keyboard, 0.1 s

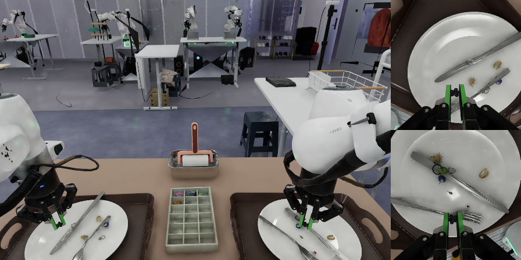R 274 487 466, 0 100 1, 82 1 -57, 16. L -356 486 473, 2 100 7, 77 -6 64, 16. Camera 572, 0 44 90, 100 1 0

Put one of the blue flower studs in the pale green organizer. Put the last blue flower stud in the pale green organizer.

R> x15 L> d13 w5 e1 x16
